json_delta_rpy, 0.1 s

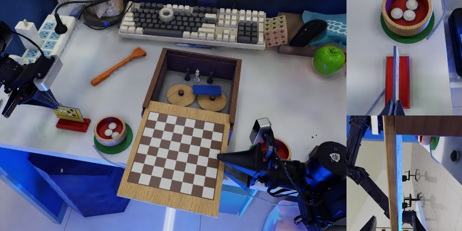R 338 -87 92, 8 100 0, 4 0 -100, 32. L 441 297 77, -4 -60 -80, -100 6 0, 2. Camera 75 -28 605, 57 8 -82, 13 -99 0

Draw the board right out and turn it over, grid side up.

{"right": {"position": {"x": 0.5, "y": -0.1, "z": 0.7}, "rotation": {"roll": 0.1, "pitch": -0.2, "yaw": 0.4}, "grip": 0.00}, "left": {"grip": 0.00}}
